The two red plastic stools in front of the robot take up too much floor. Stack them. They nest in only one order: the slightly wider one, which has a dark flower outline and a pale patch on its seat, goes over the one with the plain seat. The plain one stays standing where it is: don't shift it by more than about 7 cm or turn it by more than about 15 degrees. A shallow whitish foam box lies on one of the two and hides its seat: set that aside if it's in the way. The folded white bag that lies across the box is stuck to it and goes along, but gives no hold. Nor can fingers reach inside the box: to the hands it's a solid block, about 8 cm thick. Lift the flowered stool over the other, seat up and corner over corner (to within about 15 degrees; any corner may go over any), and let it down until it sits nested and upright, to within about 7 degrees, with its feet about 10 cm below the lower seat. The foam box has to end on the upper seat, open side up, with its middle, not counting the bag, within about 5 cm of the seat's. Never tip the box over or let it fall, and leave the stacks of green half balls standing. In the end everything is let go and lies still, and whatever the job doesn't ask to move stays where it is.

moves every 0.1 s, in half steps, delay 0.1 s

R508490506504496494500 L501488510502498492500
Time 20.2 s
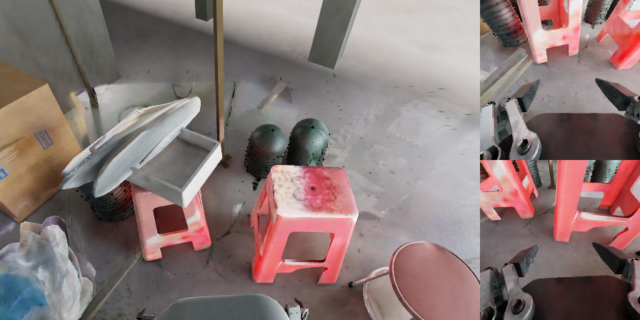C548 R553781327482559578598501522102e589702188 L448777325503560580600499496101e431702174

R517480515511492489500 L505474520503496486500
R529466524517488481500 L504456536507492478500
R534462528519486477500 L505446544510490473500e485514515
R538460530522484473500 L503444546510490471500e479516519
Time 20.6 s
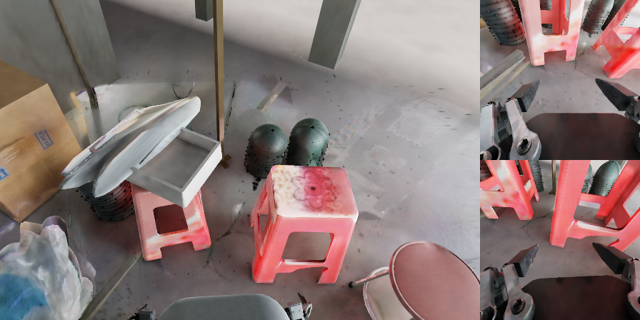C548 R557776331482554582596490528102e593700190 L448771329508558581599486500101e432704175

R538460530522484473500 L505442548510492471500
R538464528522484473500 L505442546508490468500
R538464528522484473500 L503442546510488471500
R539464526520484473500 L505442546510490471500e491522521
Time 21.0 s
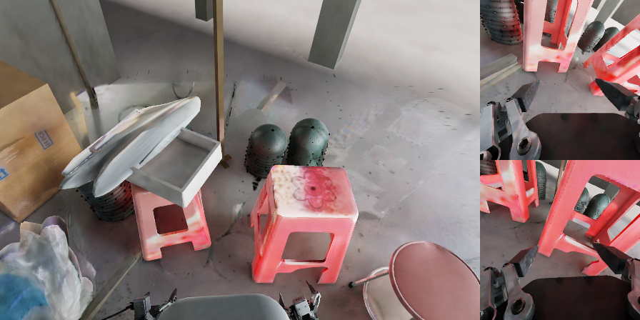C548 R564768337481544588588467535102e601698193 L449760338514550585593464506101e432708179

R539464526522484473500 L505444544510490469500e481520525
R538464528522484473500 L505444544510490471500
R539468526520484473500 L507446545510490469500
R537464526522484473500 L505444544510490469500e498526526
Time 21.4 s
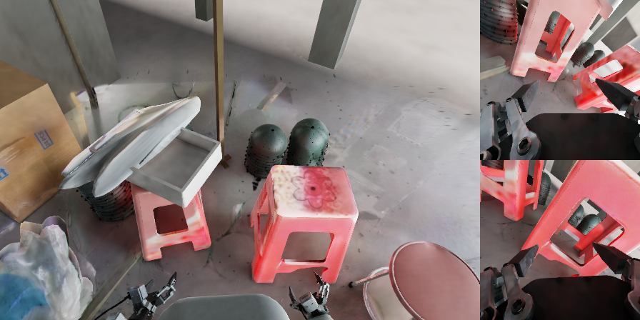C548 R571760343478533592575446538102e608695196 L450749346518541589581443510101e432712183

R537466526522484473500 L503446544510490469500e486522529
R537468526522484473500 L508448543508490470500
R538464530522484473500 L510448543508490468500
R538464530522486473500 L512444543510490467500e496524532
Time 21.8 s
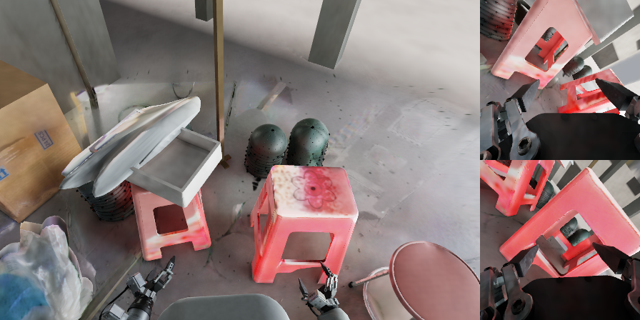C548 R577753348472524593559428536102e614692201 L450739354519532593565425512101e433718188

R538462530524486473500 L508446543510490469500e480522535
R536464528524484473500 L510450543508492470500
R540464530522484473500 L510448543508490468500
R540462530522484473500 L507446545510488469500e498526540
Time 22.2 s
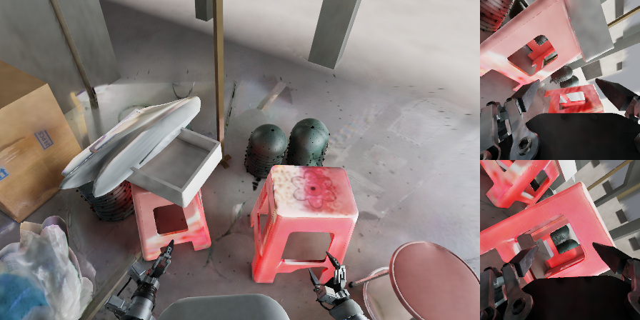C548 R583746353465515593542414530102e618691205 L451730361519523596547413511101e434722194

R540460532522484473500 L509446545510490469500e481524545
R542462533522486473500 L513448545508492470500
R542460533522486473500 L511444545508490468500
R542460533521484475500e539476550 L509442545510490469500e501526552
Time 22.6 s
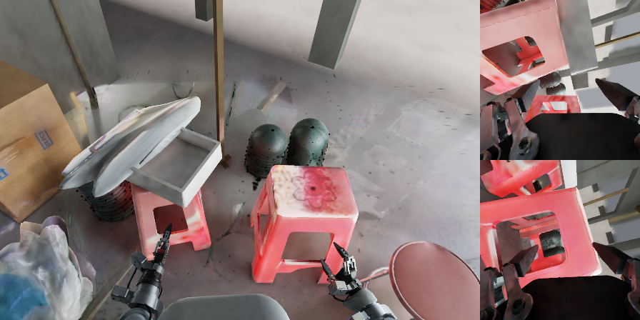C548 R591737360456508589519404518102e624690213 L451719371514512598522403509101e436728203

R542458533521484475500e545468557 L509446545510490471500e485522555
R535470526517488479500 L512458535507494478500
R527478520513492485500 L510466529505496482500
R515488511506496492500e517480523 L503482516503498490500e483506523
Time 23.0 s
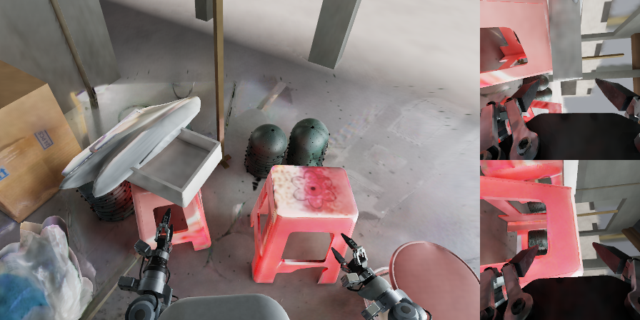C548 R598730366448503585503400505102e630686222 L452709378510504599503400504101e437732212

R508496506e513480513 L502494506e471500512
R500506500 L504500500
R500506498 L504500500
hold
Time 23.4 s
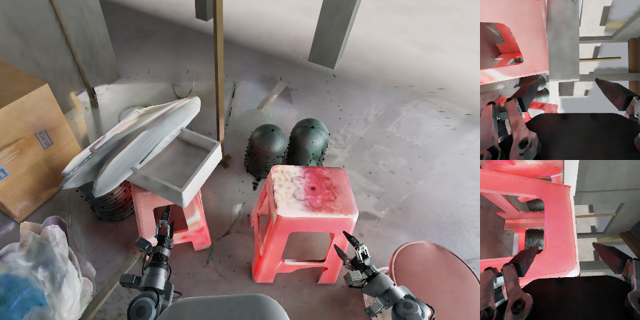C548 R599728367447502584501400503102e632684224 L452708379509503600500400503101e435733215

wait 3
R493504518 L501504520
R486506533500502500500 L502506538
R475504551 L502506560e464512570
R467504558e511510553 L506506570e455510584
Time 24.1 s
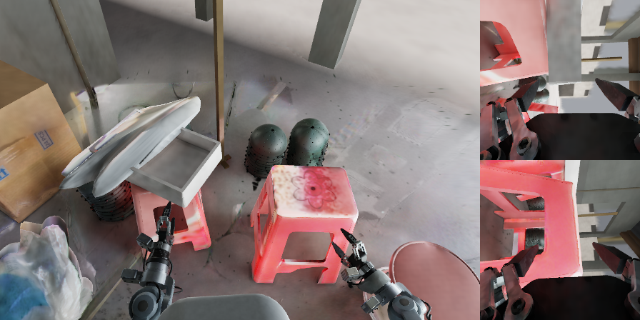C548 R597730371447503585501400504102e633685228 L453709384509503600500400503101e435734220

R471500550e511504549 L506504560
R473502543 L507504550
R476504539 L503502546e481502553
R478498537 L506500542e473498551
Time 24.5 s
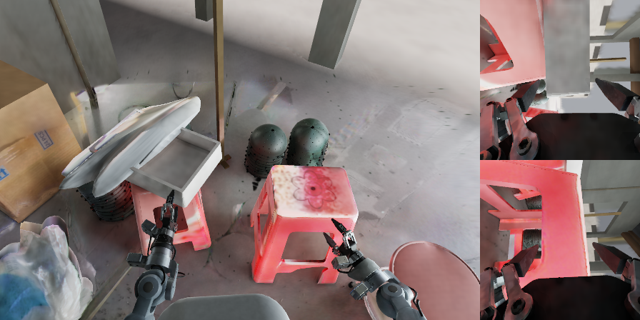C548 R592730380447503585500400504102e634688236 L453709396509503600500400503101e430736233

R482498529 L504500534
R489498523 L504502526
R491498518 L503502522
R491498516 L505502518e483494523
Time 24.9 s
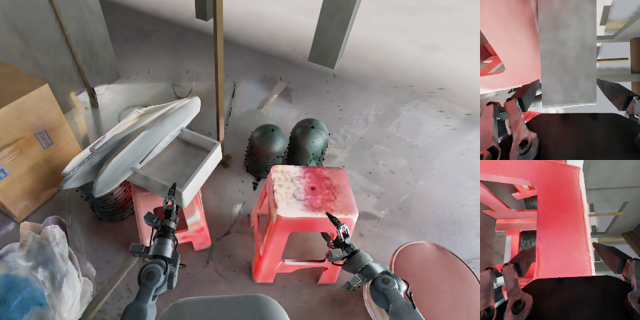C548 R589730385447503585501400504102e633691239 L453709402509503600501400503101e427736240

R491500514 L505502516e477494523
R493500514e501502512 L503500516
R493500514e501500512 L503500516
R493500512 L501500514
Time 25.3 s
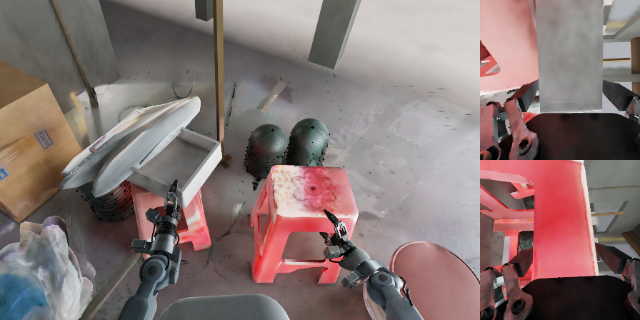C548 R587730388447503585501400504102e632693242 L454709406509503600501400503101e424735245

R496500508 L502500508
L504500502e490496505
L504502500e490496503
hold
